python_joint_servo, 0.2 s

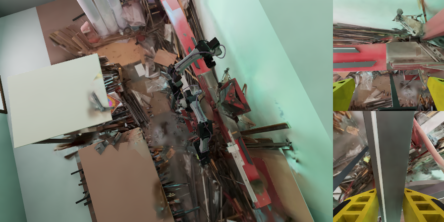R joints 86 124 101 -72 4 -54, 43 83 52, 6 -9 -99, 65 76 -3, 27. L joints 13 78 97 -83 7 11, 278 351 296, 45 -2 -89, 0 -100 2, 94. Camera -248 -97 1397, 7 17 -98, 93 -36 0
right.servo_j([1.494, 2.164, 1.755, -1.251, 0.072, -0.945])
right.gripper.move(0.027)
left.servo_j([0.229, 1.363, 1.699, -1.455, 0.125, 0.192])
left.gripper.move(0.094)

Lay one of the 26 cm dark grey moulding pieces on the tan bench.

right.servo_j([1.582, 2.149, 1.777, -1.252, 0.098, -1.062])
right.gripper.move(0.000)
